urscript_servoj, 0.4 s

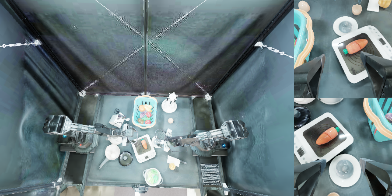R joints 7 -16 48 -40 24 56, 0 -104 136, 17 63 -76, 97 -25 0, 57. L joints 2 -10 49 -15 -2 17, 19 57 137, 3 -79 -61, -100 -2 -2, 65. Camera -209 -13 1248, 44 0 -90, 3 -100 1
servoj([0.1294, -0.2846, 0.8395, -0.6992, 0.4122, 0.9785]) # right
rq_move(29) # right
servoj([0.0365, -0.1670, 0.8525, -0.2700, -0.0407, 0.2942]) # left
rq_move(0) # left

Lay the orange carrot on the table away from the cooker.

servoj([0.1768, -0.3453, 0.8588, -0.5448, 0.4447, 0.8485]) # right
rq_move(53) # right
servoj([0.0217, -0.0961, 0.6361, -0.0007, 0.2959, 0.2846]) # left
